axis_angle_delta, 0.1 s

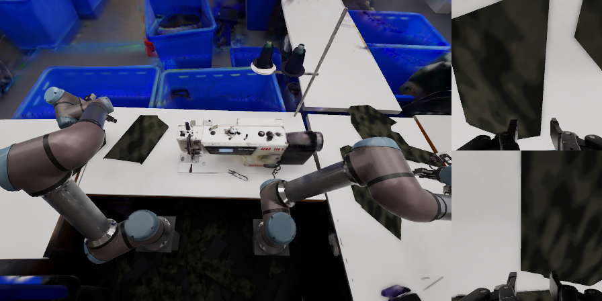R 282 -992 163, 43 4 -90, 22 97 14, 42. L 571 604 161, 32 -30 -90, 37 91 -17, 42. Camera -159 -49 1065, 52 0 -86, 2 -100 1

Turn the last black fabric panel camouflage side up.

done
